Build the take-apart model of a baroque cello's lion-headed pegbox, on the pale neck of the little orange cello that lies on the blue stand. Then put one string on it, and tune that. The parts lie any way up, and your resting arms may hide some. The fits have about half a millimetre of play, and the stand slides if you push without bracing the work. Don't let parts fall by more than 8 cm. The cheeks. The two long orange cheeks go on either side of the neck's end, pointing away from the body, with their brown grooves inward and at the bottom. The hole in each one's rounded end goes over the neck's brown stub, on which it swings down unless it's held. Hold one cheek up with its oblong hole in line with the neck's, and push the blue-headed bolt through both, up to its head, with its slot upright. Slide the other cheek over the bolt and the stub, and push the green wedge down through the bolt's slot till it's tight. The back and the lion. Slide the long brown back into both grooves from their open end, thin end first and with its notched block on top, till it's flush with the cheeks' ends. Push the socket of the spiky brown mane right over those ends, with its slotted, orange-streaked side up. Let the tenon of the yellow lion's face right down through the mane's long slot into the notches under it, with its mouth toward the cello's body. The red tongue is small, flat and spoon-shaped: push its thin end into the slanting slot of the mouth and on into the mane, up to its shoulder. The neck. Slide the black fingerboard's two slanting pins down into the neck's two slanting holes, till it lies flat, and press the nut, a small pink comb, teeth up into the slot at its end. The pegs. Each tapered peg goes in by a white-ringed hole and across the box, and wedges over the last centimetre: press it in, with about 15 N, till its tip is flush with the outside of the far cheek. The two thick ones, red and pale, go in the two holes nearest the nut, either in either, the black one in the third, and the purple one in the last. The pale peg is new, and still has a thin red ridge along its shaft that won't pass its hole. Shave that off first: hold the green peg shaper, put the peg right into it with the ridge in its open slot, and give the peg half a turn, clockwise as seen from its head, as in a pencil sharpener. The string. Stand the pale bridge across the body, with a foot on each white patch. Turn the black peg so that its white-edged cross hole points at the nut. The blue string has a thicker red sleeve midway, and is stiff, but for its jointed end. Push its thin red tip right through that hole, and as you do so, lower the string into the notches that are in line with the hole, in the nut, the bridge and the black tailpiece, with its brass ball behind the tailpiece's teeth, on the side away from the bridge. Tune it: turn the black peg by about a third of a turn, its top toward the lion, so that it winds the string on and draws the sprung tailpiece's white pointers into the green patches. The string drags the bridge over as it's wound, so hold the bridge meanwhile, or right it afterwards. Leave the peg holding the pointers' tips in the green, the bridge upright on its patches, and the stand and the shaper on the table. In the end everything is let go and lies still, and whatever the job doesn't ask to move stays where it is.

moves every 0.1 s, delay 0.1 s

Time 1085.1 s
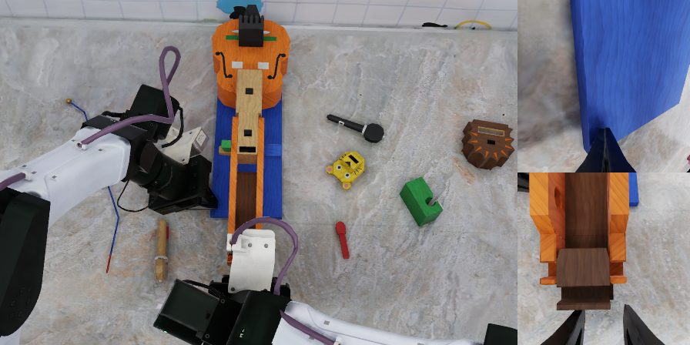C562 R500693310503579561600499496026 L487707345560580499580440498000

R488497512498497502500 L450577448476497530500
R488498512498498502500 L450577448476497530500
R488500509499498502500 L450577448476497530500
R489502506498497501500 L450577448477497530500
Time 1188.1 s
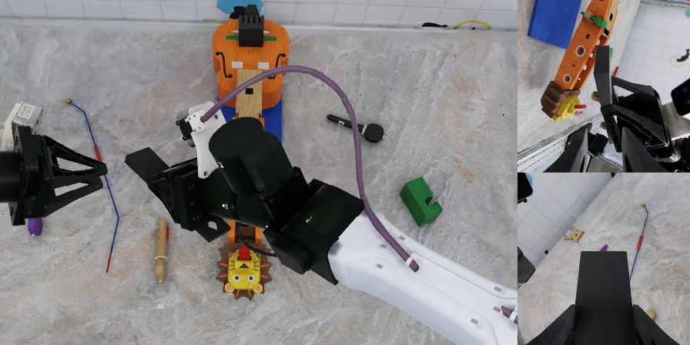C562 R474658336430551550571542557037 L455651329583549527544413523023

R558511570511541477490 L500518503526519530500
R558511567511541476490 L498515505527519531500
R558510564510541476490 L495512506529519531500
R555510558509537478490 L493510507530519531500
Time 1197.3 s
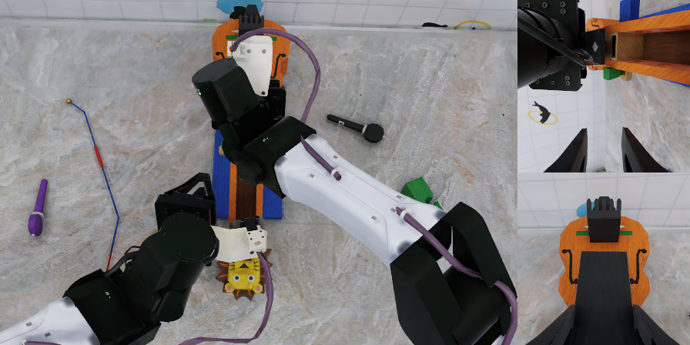C562 R499673381501550587600500498037 L486667335518538591499592462023

R504513498497500498490
R504513498497500498490
R502514496497500498490
R499515494497499498490
R499514495497499498490
R498514496497499498490
R500514498497499498490
R503513501497500498490
R502511501498500499490
R502509501499500500490
R499507500
R496505499500499500490
R496505499
R496505499
R496505499
R496505499
R496505499
R496505499
R496505499
R496505499
R499500497
R501494495499500499490
R500494495500500500490
R499493496
R500495495
R500497494
R500497494
R500497494
R500497494
R500497494
R500497494
R500497494
R501497495
R503498496
R503498496
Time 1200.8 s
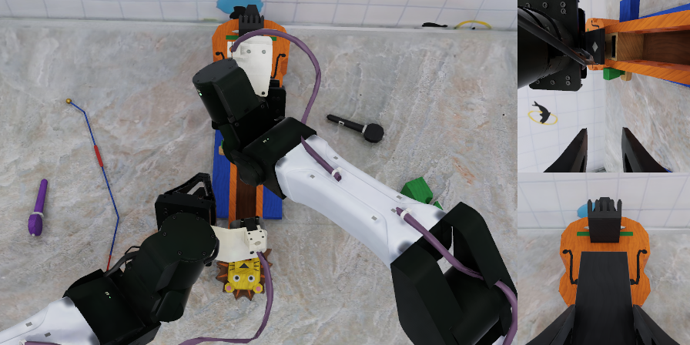C562 R499673381501549587600501499037 L486667335518538591499592462022

R503498497
R503497497
R503496498
R503496498
R503496498
R502496498
R502496498
R502497499
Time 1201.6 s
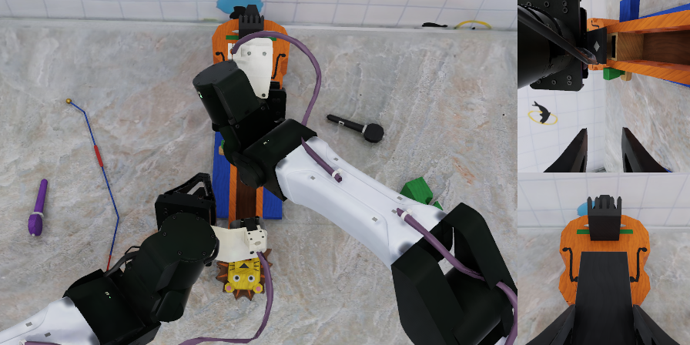C562 R499673380501550587600501499037 L486667335518538591499592462022

R502498499
R502499500
hold
R500500502
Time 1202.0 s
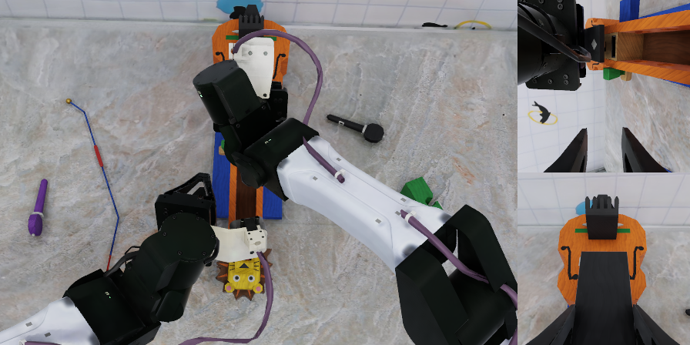C562 R500672379502550586600500498037 L486667335518538591499592462022

R499500502
R498500502
R498500502
R498500502
R497500502
R495500501
R496500501
R497500502
R497500501
R497500502
R497500501
R497500501
R497500501
R497500502
R497500501
R497500501
R497500501
R497500502
R498500502
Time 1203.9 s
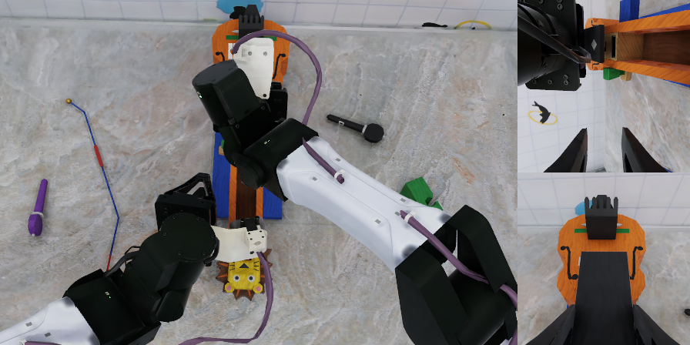C562 R500672379502550587600500498037 L486667335518538591499592462022

R499501502
R499503501
R500504501
R500504500
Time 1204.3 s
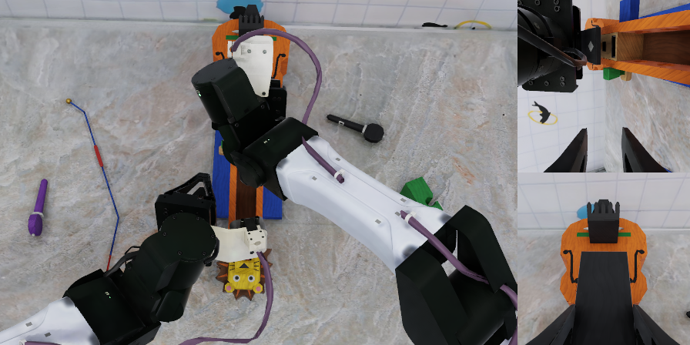C562 R499672380501549587600500498038 L486667335518538591499592462022

R500503500
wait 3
R502501502
R503502503
R503503503
R502503504
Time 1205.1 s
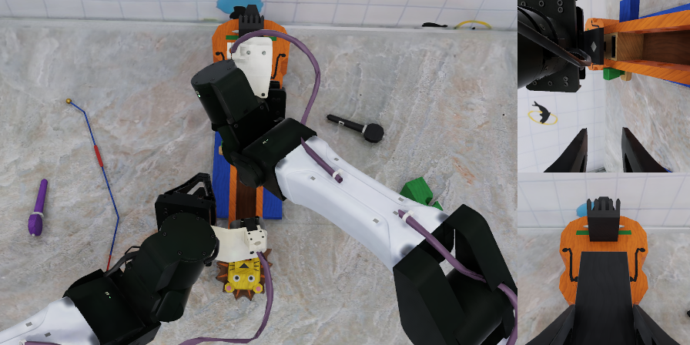C562 R499672380501550587600500498038 L486667335518538591499592462022

R501504503
R501505503
R501504503
R501505503
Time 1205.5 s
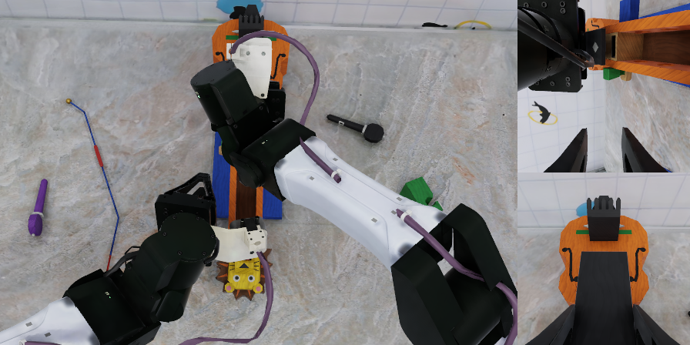C562 R499673380502549587600500498038 L486667335518538591499592462022

R501505502
R501505502
R500505502
R501505502
R500505501
R499505501
R499505501
R499505500
R499505499
R499505499
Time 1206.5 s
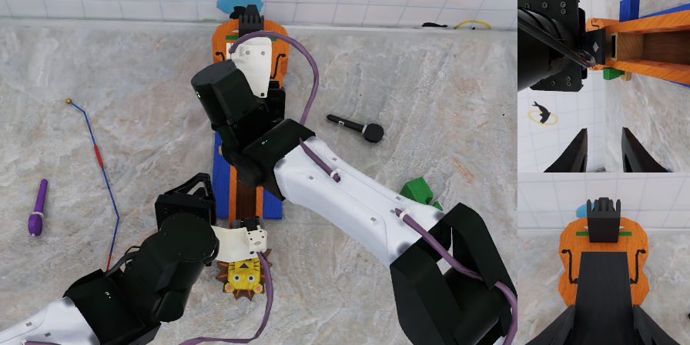C562 R499673381502549587600500498038 L486667335518538591499592462022

R499504499
R499505499
R499504499
R500504499
R499506498
R497507496498499500490
R500508497497499499490
R502509498497499499490
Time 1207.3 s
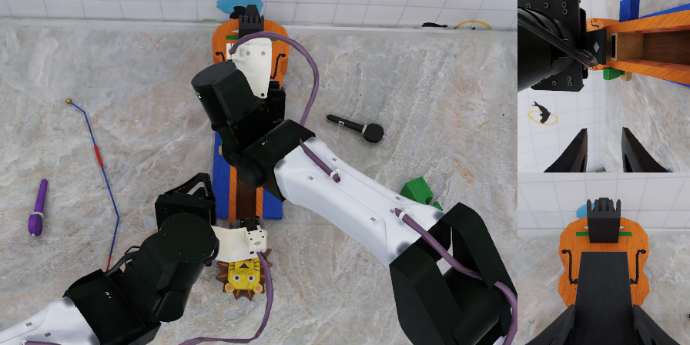C562 R499673381502548587600500498038 L486667335518538591499592462022

R503510498496499499490
R502512497496499498490
R503513496495499498490
R503514496495499498490
R503515495494499497490
R504516495494499497490
R504516495494499497490
R504516495494499497490
R504516495494499497490
R504516495494499497490
R504516495494499497490
R504516495494499497490
R504516495494499497490
R504516495494499497490
R504516495494499497490
R504516495494499497490
R504516495494499497490
R504516495494499497490
R502516493494498497490
R501515491494498497490
R501516491494498497490
R501516491494498497490
R502516492494498497490
R502516492494498497490
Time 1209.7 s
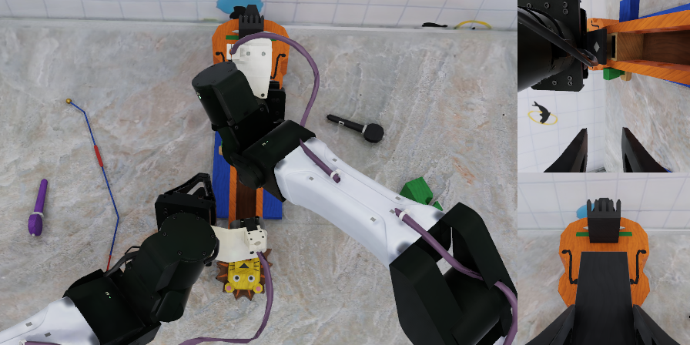C562 R499673381501548588600500498038 L486667335518538591499592462022

R502516491494498497490
R501516491494498497490
R501516491493498497490
R502516492493498497490
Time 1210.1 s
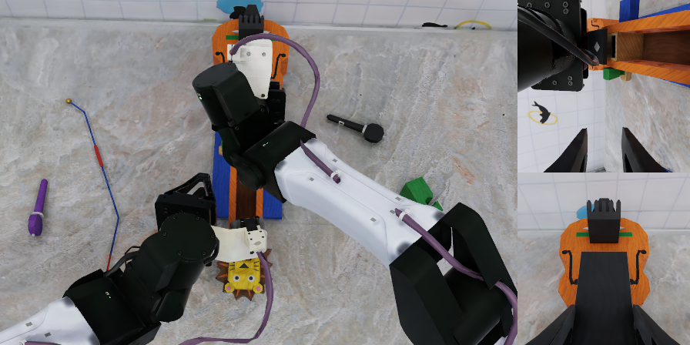C562 R499673381501548588600501498038 L486667335518538591499592462022

R502516492493498497490
R501516491493498497490
R501516491493498497490
R501516491493498497490
R501514492494498497490
R501511493495498497490
R501509493495499498490
R501507494496499498490
R501505494496499499490
R501503495497499499490
R503502496
R504500498498500500490
R504499498
R504498498
R504498498
R504498497
R504498497
R504498498
R504498498
R504498497
R504498497
R504498497
R504498498
R504498498
R504501497497500499490
R504503496496500498490
R502505494496499497490
R500507493495499497490
R500509492495499496490
R500510492494499496490
R502510493494499496490
R502509494495500496490
R502510494495500496490
R502510494495500496490
R503510494495500496490
R503509494495500496490
R503510494495500496490
R503510494495500496490
R503510494495500496490
R503510494495500496490
R503509494495500496490
R503509495495500496490
R503508493494500496490
R504507491494500495490
R503506491495500495490
R503505491495500495490
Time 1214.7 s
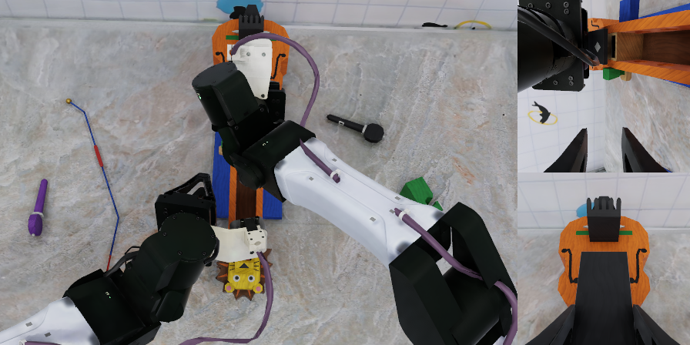C562 R499673381501549587600501498038 L486667335518538591499592462022

R503504492496500496490
R502504492496499496490
R502504492496499496490
R503505491495499496490
R502504492496499496490
R503504492496500496490
R503504492496500496490
R502504492496500496490
R502504492496499496490
R502504492496499496490
R502506494496499497490
R503508496496499497490
R502510496495499497490
R502511497495499498490
R502512497496499498490
R502513498496499498490
R503513499496499497490
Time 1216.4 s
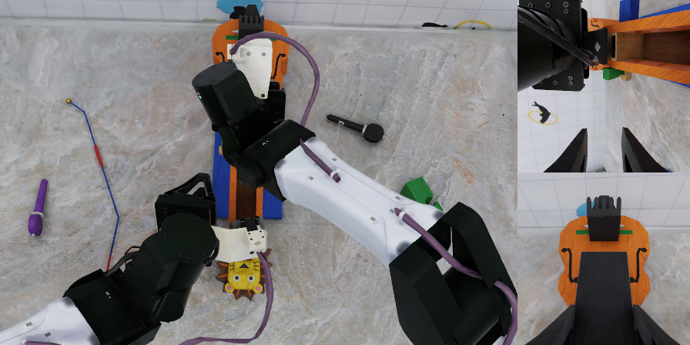C562 R499674381501549587600501498038 L486667335518538591499592462022

R504515500496499497490
R505516501496500497490
R505517502496500497490
R505518503496500497490
R505519503496500497490
R505519503496500497490
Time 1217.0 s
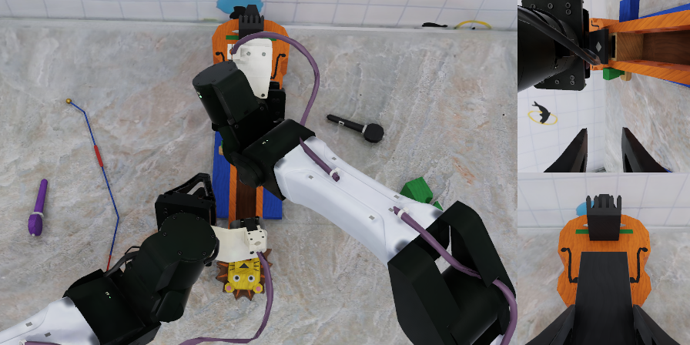C562 R499674381501549587600501498038 L486667335518538591499592462022

R505519503496500497490
R505519502496500497490
R504518501496500497490
R504518501496500497490
R504518501496500497490
R504518501496499497490
R504518501496500497490
R504518501496500497490
R504518500496499497490
R504518501496499497490
R504518500496499497490
R504518500496500497490
R504517500496500497490
R504516499496500497490
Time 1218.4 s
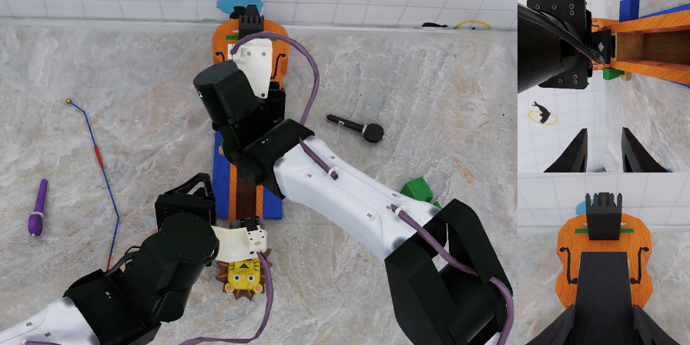C562 R499675382501549587600501498038 L486667335518538591499592462022

R504514499497500497490
R503514499497500497490
R503513499497500497490
R503511499497500497490
R500509498498499498490
R498508498
R498506498
R499505499499499499490
R500503500
R500502500
R499500500500499499490
R499499501
R499497501501499500490
R499495501
R499496501
R499497501
R504509501498500498490
R510521502495500496490
R509520502496500496490
R505519500496500496490
R500506500499499499490
R494494500502498501490
R495495500
R496495500
R498496502
R498495502
R498495502
R498496502
R498496502
R498496502
R498496502
R498496501
R498496501
R498496501
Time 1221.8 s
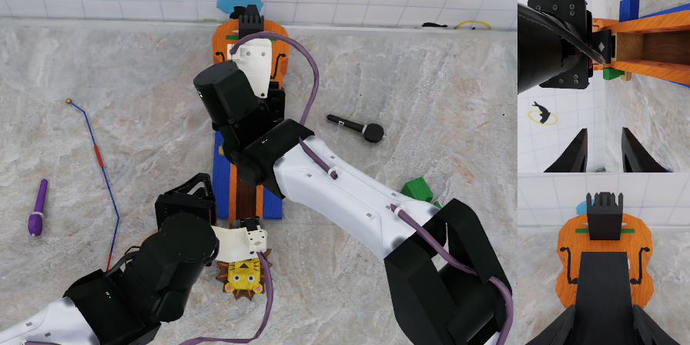C562 R499675382501549587600500499038 L485668335518538591499592461022

R498496501
R498496501
R498496501
R501497502501500501490 L486508491491494495500
R504498503500501500490 L472516482482488490500
R503498502500501500514 L458511471475483483500
R501498501500500500509 L450500465473480477500
R501498501500500500508 L452488469477480475500
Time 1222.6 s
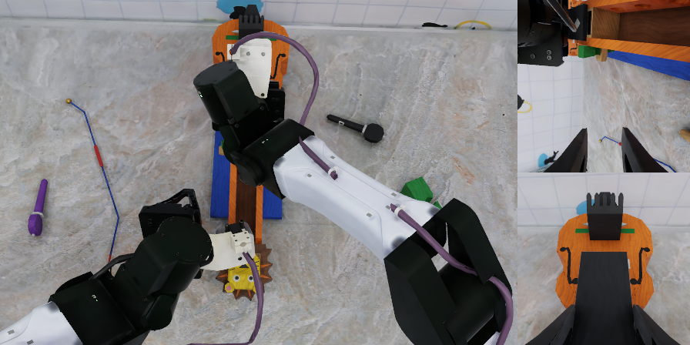C562 R498676382499550586600501501047 L475669328512553584519582445022

R504495501 L459485474480482477500
R504489489502503500500 L470490480484487482500
R504483477501504500500 L477492485488491487500
R506478465500504499500 L487494490493495492500
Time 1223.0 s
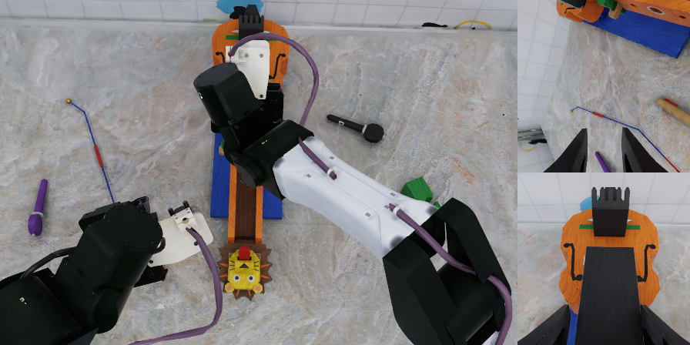C562 R498677380499550586600501501047 L465665324511562578540569440022

R507474456499504498500 L493492495497497495500
R510469446497503498511 L497491498499498496500
R513464440495502498511 L498490499500499497500
R525471427487499496507 L498490499500499497500
